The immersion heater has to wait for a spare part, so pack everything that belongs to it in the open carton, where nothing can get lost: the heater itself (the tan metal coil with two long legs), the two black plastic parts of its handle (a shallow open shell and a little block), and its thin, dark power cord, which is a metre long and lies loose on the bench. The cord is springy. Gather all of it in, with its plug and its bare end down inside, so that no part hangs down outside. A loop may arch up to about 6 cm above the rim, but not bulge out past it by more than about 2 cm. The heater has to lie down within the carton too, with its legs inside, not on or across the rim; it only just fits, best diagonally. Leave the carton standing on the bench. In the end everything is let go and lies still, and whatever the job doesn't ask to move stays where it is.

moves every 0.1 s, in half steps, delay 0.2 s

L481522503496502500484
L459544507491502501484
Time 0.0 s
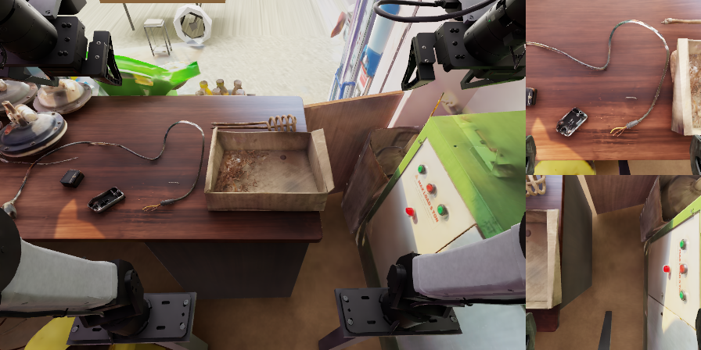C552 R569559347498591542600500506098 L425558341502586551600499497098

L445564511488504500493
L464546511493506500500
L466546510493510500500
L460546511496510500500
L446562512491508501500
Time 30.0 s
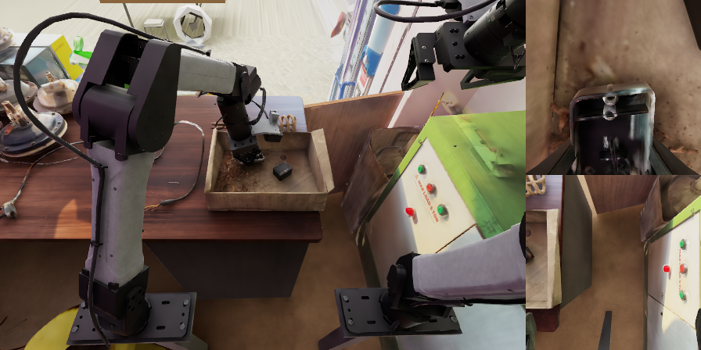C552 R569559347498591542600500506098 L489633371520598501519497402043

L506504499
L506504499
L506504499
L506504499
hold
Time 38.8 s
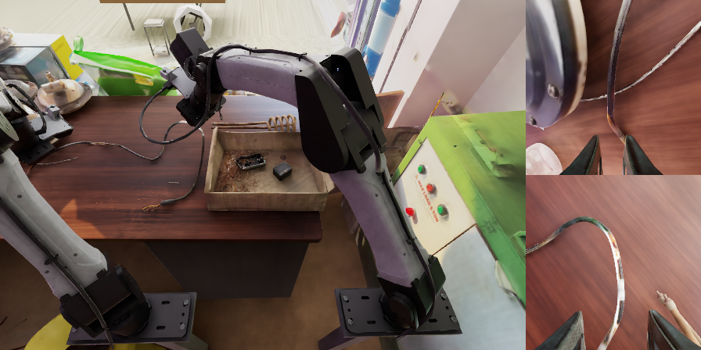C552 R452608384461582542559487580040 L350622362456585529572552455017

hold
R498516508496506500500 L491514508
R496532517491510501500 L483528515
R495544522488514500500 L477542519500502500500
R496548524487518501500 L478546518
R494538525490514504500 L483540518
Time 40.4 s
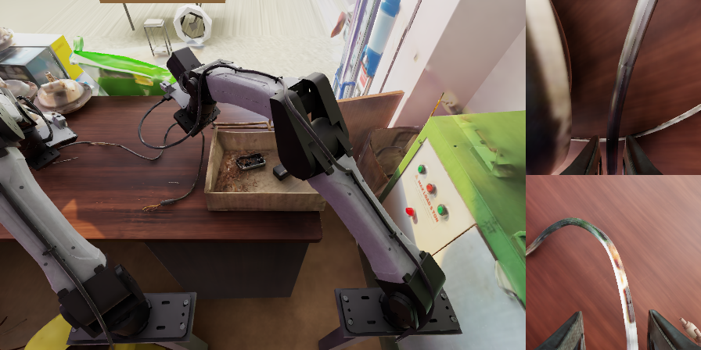C552 R447621389463585538562492578040 L344633368457585529572552454017

R504502510499506503500 L515506517
R505502508499506503500 L512506516
R505502508499506503500 L513506518
R505502508499506503500 L512504516
R507504507498506501500 L511504514
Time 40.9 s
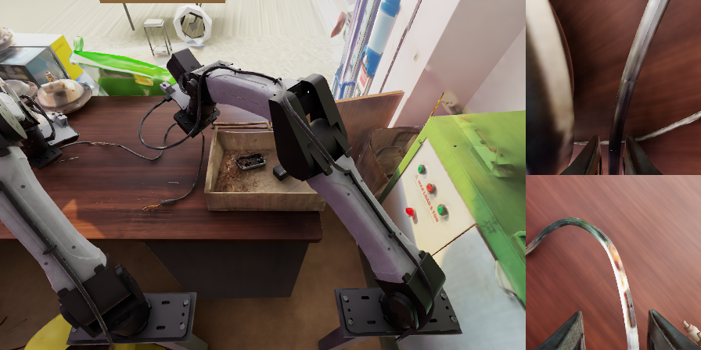C552 R447622389463585538562492578040 L345633369456585528572552455017

R507504507 L510504512
R506504506 L509504511
R506502506 L508504509
R502498503 L507504507
R501496502 L507504507
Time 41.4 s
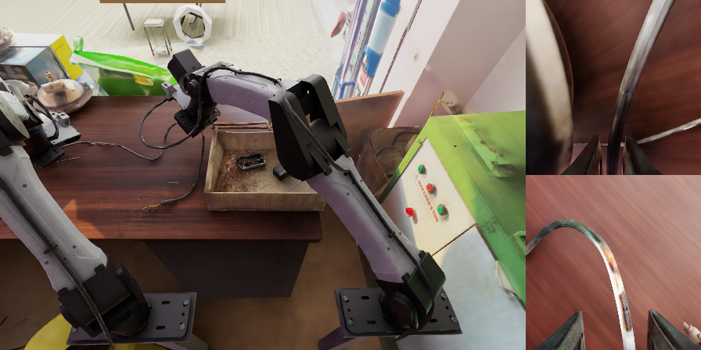C552 R447623390463585538564493576040 L345633369455585527572553455016

R500496500 L507504507
R501496502 L507504507
L507504507
R500496500 L507504507
L507504507
L507504507
R500498500500498500460 L507504507501504497484
R500498500500498500460 L507504507501504497484
R500498500500500500486 L503504498
L494496490
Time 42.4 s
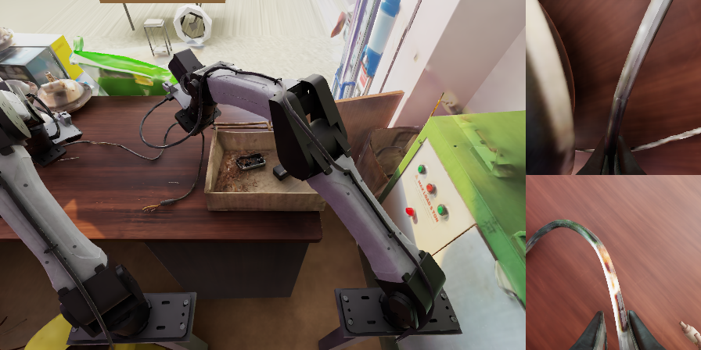C552 R447623390463585539565493576010 L346634371456585529572553455005

L491496489
L491496489
L495496492
L496496493
L496496493
L496496493
L496496493
L496496493
L497496495
L495496496
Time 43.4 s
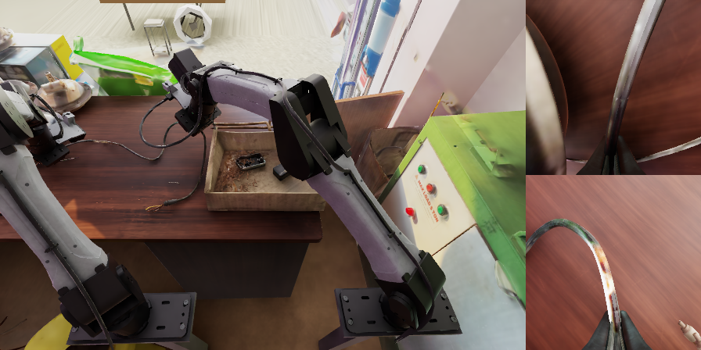C552 R447622391463585539565493576005 L347634372457585530572552454004

L495494496
L497496495
L496496498
L499496498
L500496500
L500496500
L500496500
L500496500
L500496500
L500496500
L501496502
L500496500
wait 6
R514470484 L518470491
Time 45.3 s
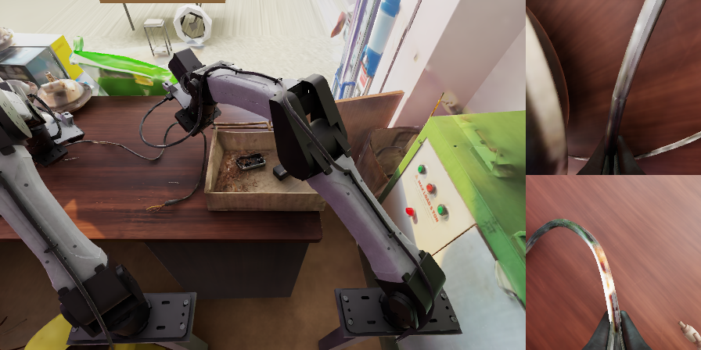C552 R447622391463585539565493576005 L347634371457585529572552454004

R527442471 L535442480
R532414464509508506496 L551414475512494497497
R528376469522516517496 L559406477524488492497
R523360473528524522496 L567414475529482486497
R526366470528530522496 L573424478532482483497
R526384467527532521496 L578428482532482480497
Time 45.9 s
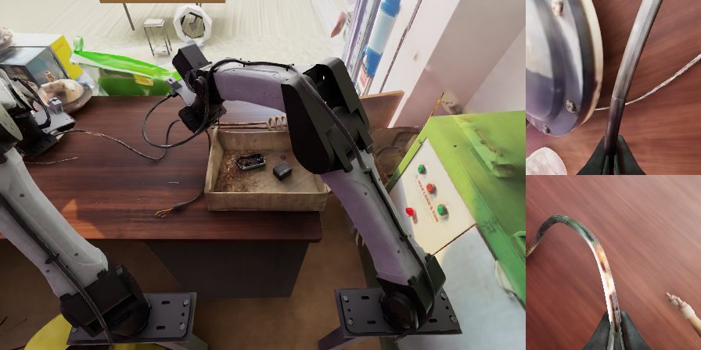C552 R452614387463582543568492573005 L352617365455583533573555461004

R531398466526534519496 L580428485533482477497
R536402470524534520496 L581430489533482477497
R537400472525534522496 L580432492536482478497
R539398476525534522496 L582436491533484477497
R542402476525534522496 L582440491532484475497
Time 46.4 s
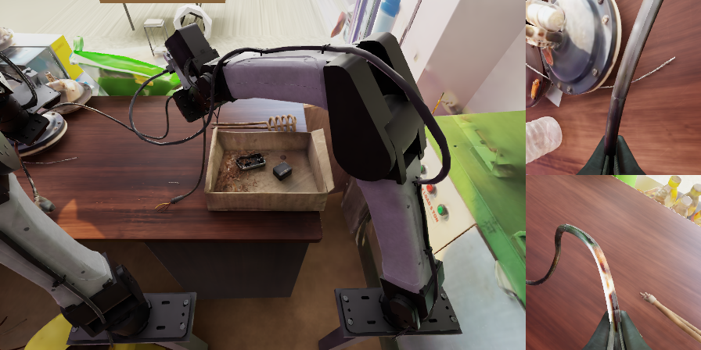C552 R456594382462567563580490559005 L364597357456578545582555483004

R543408478527534523496 L581444494530484476497
R546414479527534523496 L581448497530482476497
R549422481525532522496 L581454497529482475497
R550426483524532523496 L579456498529482475497
R550434485522530519496 L572466498525482475497
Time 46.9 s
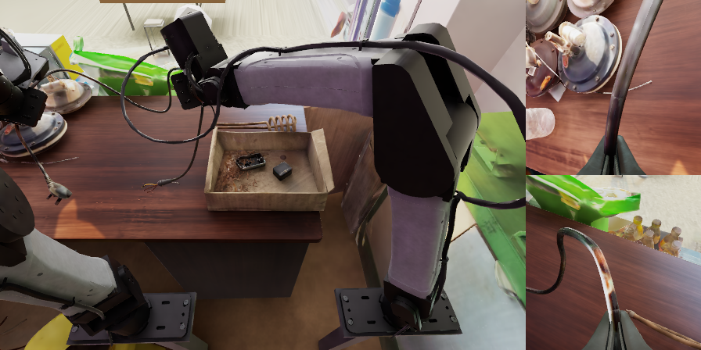C552 R461578379466550580590493542005 L378579352457571556587549505004

R547444485519526519496 L562478501519484478497
R540454484515522517496 L549488502513486480497
R533464484510516512496 L532500506508488486497
R528468485509514511496 L525500506505488490497
R526468486509512511496 L523498507505490492497
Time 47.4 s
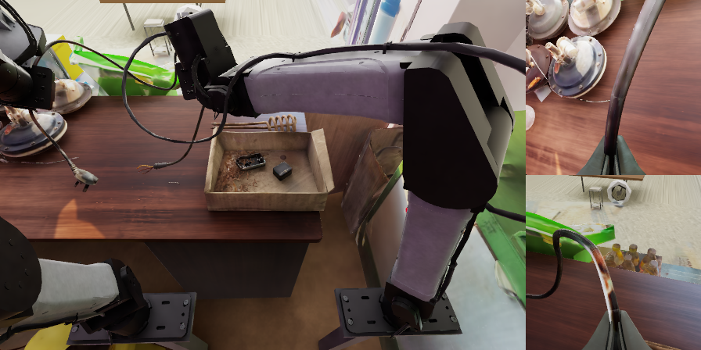C552 R468569379474536590596498528005 L390570350460566564591537519004

R525468484507510512496 L523496507505492492497
R525468484507508512496 L520496506506492494497
R523468483507508512496 L519496507504494495497
R523470483507508512496 L519496507504494495497
R521474484506508510496 L519498507501494494497
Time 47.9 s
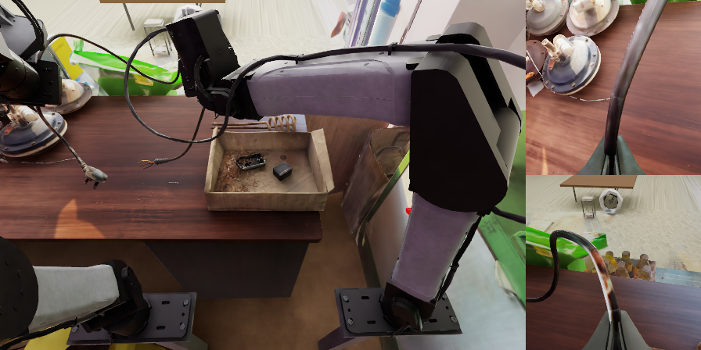C552 R470567379478532592597500523005 L394568349460565565592531525004

R521474484506508510496 L517498508501494494497
R518476484505506508496 L511498510
R515476483505504508496 L505494511
R515478483504504507496 L503494512
R513480483504502507496 L503494512
